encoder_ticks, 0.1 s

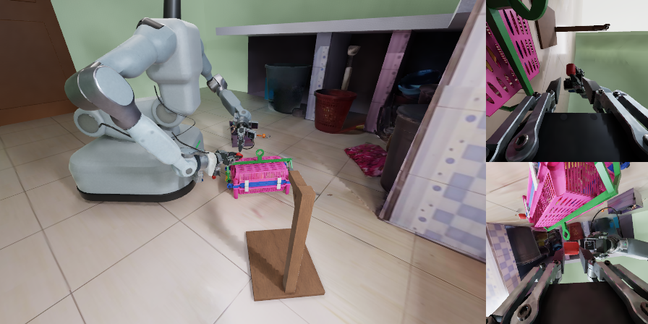R joints -85 21 -16 101 -135 -41 7, 283 -179 247, 67 71 -23, -69 70 16, 27. L joints 40 -50 39 -89 -110 37 19, 288 -111 257, -4 -98 -21, 3 -21 98, 41. Camera 328 -1060 712, -2 87 -49, 100 3 0
1076,2286,1861,3192,514,1580,2130,27,2508,1477,2489,1033,794,2464,2260,41

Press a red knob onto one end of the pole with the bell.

1075,2285,1861,3192,514,1580,2130,0,2506,1476,2491,1033,793,2464,2261,42
